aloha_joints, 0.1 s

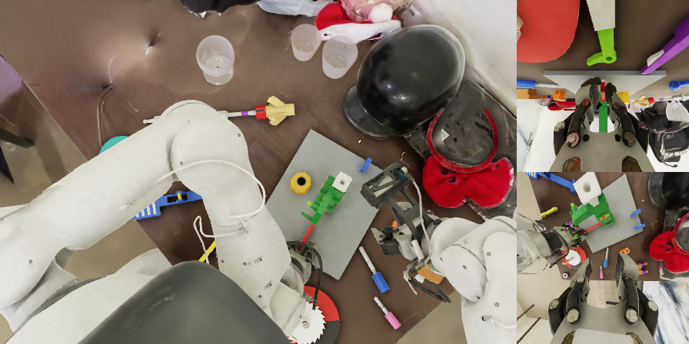R joints 29 -50 -28 -95 16 -29 56, 417 -94 235, -6 43 -90, 97 -20 -16, 42. L joints -5 -100 40 -99 53 -38 -65, 306 -18 33, 46 10 -88, -22 98 -1, 7. Camera 203 -3 1264, 13 12 -98, 69 -72 0
[-0.094, -1.746, 0.693, -1.733, 0.923, -0.656, -1.139, 0.06, 0.509, -0.875, -0.489, -1.654, 0.285, -0.507, 0.978, 0.35]

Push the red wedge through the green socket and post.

[-0.097, -1.742, 0.696, -1.724, 0.934, -0.663, -1.124, 0.00, 0.509, -0.875, -0.489, -1.654, 0.285, -0.507, 0.978, 0.35]
